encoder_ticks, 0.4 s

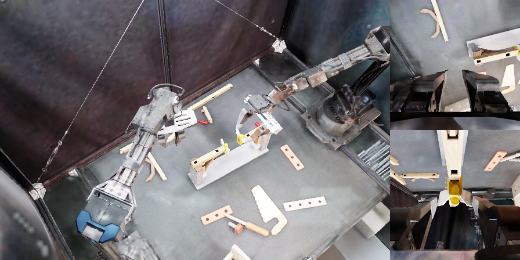R joints -21 -16 40 41 20 -49, 103 -70 195, 6 77 -64, -100 8 0, 48. L joints 30 0 -7 0 98 -40, 173 166 278, -1 1 -100, -35 -94 -1, 23. Camera -285 417 1215, 41 -31 -86, -59 -80 0
1808,1865,2505,2514,2281,1489,48,2391,2046,1965,2044,3160,1594,23

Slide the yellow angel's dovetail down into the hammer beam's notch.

1804,1863,2517,2532,2275,1466,5,2391,2046,1965,2044,3160,1594,24
